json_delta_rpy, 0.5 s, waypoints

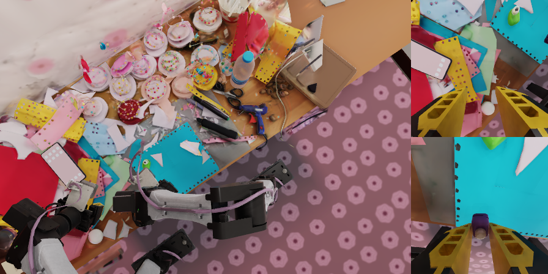R 175 86 46, -2 1 -100, 20 -98 -1, 25. L 279 276 120, 14 -21 -97, -81 -58 1, 47. Camera 182 -89 899, 8 -6 -99, -57 -82 0

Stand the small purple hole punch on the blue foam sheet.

{"right": {"position": {"x": -1.1, "y": 3.1, "z": -24.0}, "rotation": {"roll": -0.7, "pitch": 0.0, "yaw": 0.6}, "grip": 0.00}, "left": {"position": {"x": -0.2, "y": -0.1, "z": 0.0}, "rotation": {"roll": 0.0, "pitch": 0.1, "yaw": 0.0}}}
